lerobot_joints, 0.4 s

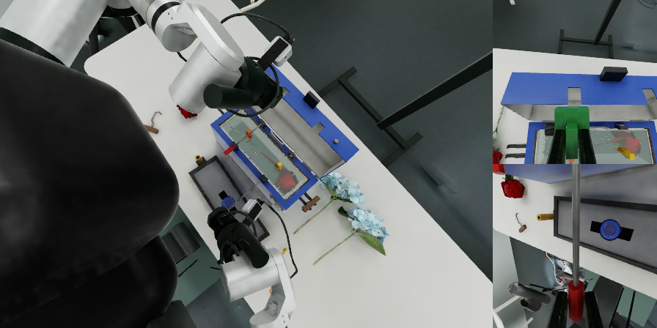R joints -20 -65 42 -143 -58 58 -31, 137 -88 216, -6 57 -82, 8 -82 -57, 15. L joints -98 59 -70 -124 52 89 -10, 421 93 382, 60 1 -80, 12 -99 7, 10. Camera 202 -124 894, 12 18 -98, 82 -58 0
{"right_j1.pos": -20.2, "right_j2.pos": -65.4, "right_j3.pos": 41.8, "right_j4.pos": -143.0, "right_j5.pos": -57.8, "right_j6.pos": 57.6, "right_j7.pos": -31.0, "right_grip.pos": 17, "left_j1.pos": -97.8, "left_j2.pos": 58.8, "left_j3.pos": -69.6, "left_j4.pos": -123.6, "left_j5.pos": 52.5, "left_j6.pos": 88.6, "left_j7.pos": -9.8, "left_grip.pos": 11}

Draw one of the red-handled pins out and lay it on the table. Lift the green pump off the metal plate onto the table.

{"right_j1.pos": -20.2, "right_j2.pos": -65.4, "right_j3.pos": 41.8, "right_j4.pos": -143.0, "right_j5.pos": -57.8, "right_j6.pos": 57.6, "right_j7.pos": -31.0, "right_grip.pos": 8, "left_j1.pos": -93.2, "left_j2.pos": 75.9, "left_j3.pos": -53.6, "left_j4.pos": -130.8, "left_j5.pos": 56.7, "left_j6.pos": 89.8, "left_j7.pos": 3.2, "left_grip.pos": 0}
